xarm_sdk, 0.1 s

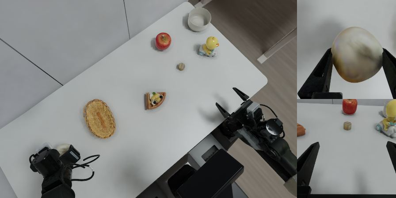R 126 -338 116, 100 -1 -4, -1 -100 4, 92. L 365 291 104, 57 1 -82, 1 -100 0, 58. Camera 173 33 839, 20 -16 -97, -63 -77 0
right.set_servo_cartesian([126.3, -338.0, 116.2, 131.4, -86.7, 48.0])
right.set_gripper_position(850)
left.set_servo_cartesian([365.4, 291.4, 103.9, 180.0, -34.9, 0.8])
left.set_gripper_position(542)

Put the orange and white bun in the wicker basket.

left.set_servo_cartesian([374.5, 267.5, 105.3, 180.0, -34.6, -1.6])
left.set_gripper_position(168)
